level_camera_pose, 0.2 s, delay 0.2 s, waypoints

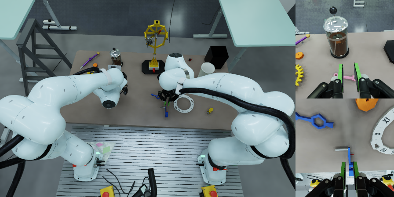R 137 981 452, -4 94 -35, 100 1 -10, 19. L -190 941 670, 0 41 91, 100 0 0, 25. Camera 1050, 1 90 44, 100 -1 0
R534745363496594465600501490019 L453735418500541591600500500025

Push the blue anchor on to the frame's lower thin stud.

R534751361496594465600501491019 L453735418500542591600500500026
